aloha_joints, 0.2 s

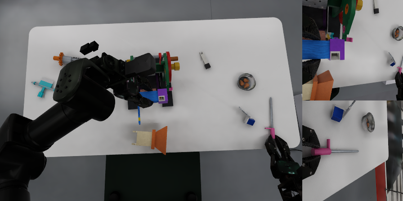R joints 0 -83 89 -95 -75 -62 -23, 258 -506 13, 85 -9 -53, -10 -99 0, 16. L joints -54 28 -54 -108 -2 72 -80, 416 -2 172, -14 -52 -84, -98 -4 19, 38. Camera 284 -8 867, 17 1 -99, -3 -100 -1
[-0.937, 0.484, -0.942, -1.892, -0.036, 1.252, -1.402, 0.40, -0.004, -1.457, 1.553, -1.662, -1.307, -1.073, -0.404, 0.16]

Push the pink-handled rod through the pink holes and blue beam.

[-0.937, 0.484, -0.942, -1.892, -0.036, 1.251, -1.402, 0.26, -0.004, -1.459, 1.553, -1.666, -1.302, -1.074, -0.409, 0.02]
